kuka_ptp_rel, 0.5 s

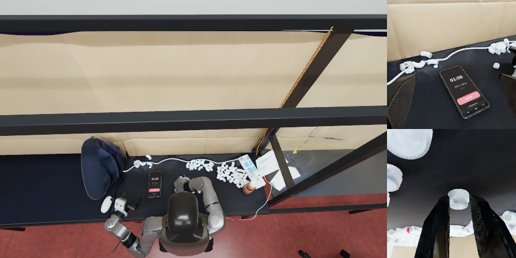R joints -97 -1 118 13 20 60 51, 276 -35 12, 31 -38 -87, 77 64 -1, 18. L joints 15 17 73 -37 -21 44 -83, 168 273 184, 89 -38 -23, -39 -92 4, 82. Camera -81 -13 1233, 53 -3 -85, -1 -100 2

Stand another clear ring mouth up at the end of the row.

R: PTP_REL {A1 -1.15, A2 -19.50, A3 -9.74, A4 -12.53, A5 3.01, A6 -9.02, A7 -3.54}
R: GRIP(3.5)
